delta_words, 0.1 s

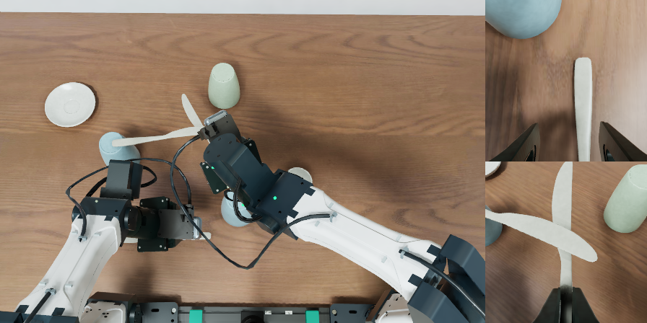R -40 732 286, -39 65 65, 87 2 50, 10. L -117 849 155, 51 86 7, 1 8 -100, 40. Camera 899, 1 94 34, 100 -1 0

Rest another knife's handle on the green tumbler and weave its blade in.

R right 0 close 10 L down 17 near 2 tipaway 0 open 1
